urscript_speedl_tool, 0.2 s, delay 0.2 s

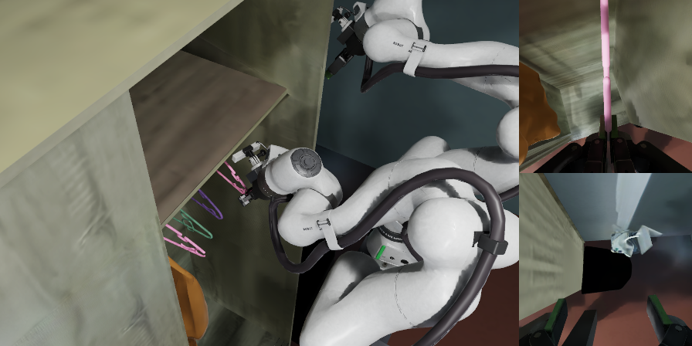R 222 865 1219, -42 87 27, 54 0 84, 90. L -31 1038 867, -39 82 41, 74 1 68, 7. Camera 1373, 0 74 68, 100 0 0

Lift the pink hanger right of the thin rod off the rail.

speedl(in_tool([0.000, 0.000, 0.000, 0.00, 0.00, 0.00]), a=5) # right
rq_move(0) # right
speedl(in_tool([0.000, -0.002, 0.000, 0.00, 0.00, 0.00]), a=5) # left
rq_move(255) # left
